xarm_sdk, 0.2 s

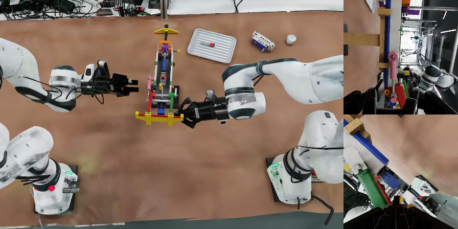R 182 -7 263, 6 94 -35, -74 -19 -65, 0. L 332 144 252, -5 -100 -3, 6 -4 100, 49. Camera -271 20 1221, 43 -2 -90, -4 -100 0
right.set_servo_cartesian([181.5, -7.4, 263.4, -118.3, 42.9, -24.1])
right.set_gripper_position(0)
left.set_servo_cartesian([331.7, 144.3, 252.1, 92.0, 3.5, -2.8])
left.set_gripper_position(476)

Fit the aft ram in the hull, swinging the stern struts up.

right.set_servo_cartesian([195.5, -2.1, 232.4, -117.6, 41.3, -24.7])
left.set_servo_cartesian([331.8, 144.1, 252.1, 91.9, 3.6, -2.8])
left.set_gripper_position(479)
